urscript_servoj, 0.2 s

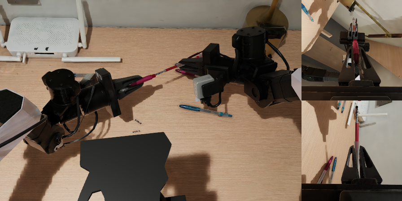R joints 10 109 -50 -30 41 -94, 414 -146 153, 49 76 -43, 54 12 83, 8. L joints -33 127 -50 -73 -35 -115, 375 -30 164, 35 -93 -9, 59 15 79, 10. Camera -11 7 851, 44 -8 -90, -13 -99 3
servoj([0.1821, 1.9046, -0.8777, -0.5200, 0.7130, -1.6320]) # right
rq_move(236) # right
servoj([-0.5819, 2.2131, -0.8685, -1.2804, -0.6149, -2.0017]) # left
rq_move(231) # left

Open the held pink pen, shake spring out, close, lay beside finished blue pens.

servoj([0.2347, 1.9612, -0.7494, -0.6844, 0.6526, -1.6368]) # right
rq_move(255) # right
servoj([-0.5748, 2.2052, -0.8504, -1.2926, -0.6209, -1.8735]) # left
rq_move(255) # left
